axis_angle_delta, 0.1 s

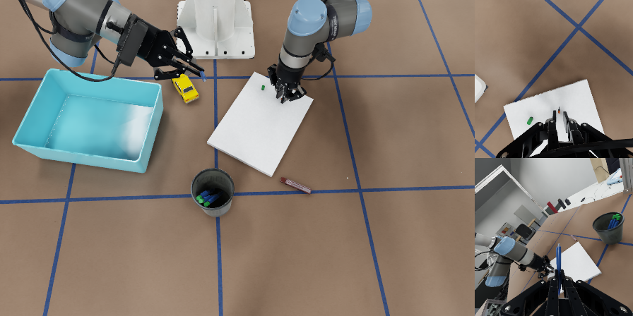R 362 -46 228, 21 84 -49, 55 -52 -65, 9. L 304 196 31, -1 0 -100, 79 62 0, 20. Camera 847 -9 802, -41 7 -91, 6 100 5

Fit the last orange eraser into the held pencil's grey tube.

right position: 0.0 0.0 0.0; gripper: 0.0
left position: -0.1 0.0 -0.5; rotation: 0.95 0.03 -0.32 0.1; gripper: 2.0
